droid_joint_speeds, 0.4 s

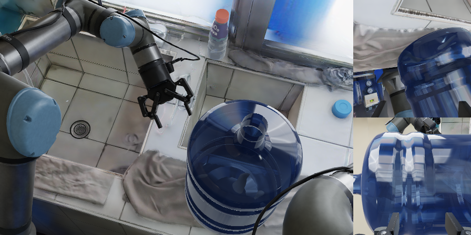R joints -133 -112 -93 -153 135 -88, 279 -490 481, 0 100 -5, 0 -5 -100, 60. L joints -104 -122 -84 -115 44 -10, 409 -130 355, -67 -59 -46, 48 -81 33, 87. Camera -93 -261 1452, 42 11 -90, 25 -97 0

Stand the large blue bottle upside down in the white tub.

[0.02, -0.20, -0.16, 0.30, 0.01, -0.03, 0.32, 0.03, 0.51, -0.93, -0.29, -1.14, 0.10, 0.00]
